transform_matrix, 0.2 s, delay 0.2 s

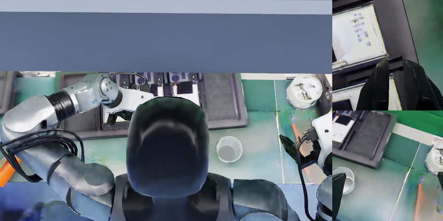R 171 -264 218, 71 37 -60, 45 -89 -2, 82. L 236 99 77, -7 -42 -91, -98 18 -1, 12. Camera -97 8 1044, 34 1 -94, 4 -100 0
right matrix: 0.541 0.446 0.713 0.171 0.253 -0.895 0.368 -0.264 0.802 -0.018 -0.597 0.218; gripper: 0.082
left matrix: -0.168 -0.983 -0.072 0.236 -0.889 0.183 -0.419 0.099 0.425 -0.006 -0.905 0.077; gripper: 0.012

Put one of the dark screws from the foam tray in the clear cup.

left matrix: -0.202 -0.976 -0.087 0.243 -0.892 0.220 -0.394 0.130 0.403 -0.002 -0.915 0.071; gripper: 0.013
